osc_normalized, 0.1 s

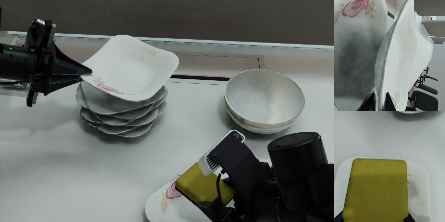R 276 -77 93, 44 60 -66, 79 -61 -3, 47. L 468 163 157, 33 -85 -42, 14 -39 91, 9. Camera -25 -28 609, 67 5 -74, 8 -100 0

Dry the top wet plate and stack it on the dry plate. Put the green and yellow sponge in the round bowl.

[0.007, -0.015, 0.033, -0.003, 0.022, 0.001, 0.95, -0.031, -0.041, 0.026, 0.024, -0.001, -0.031, 1.00]
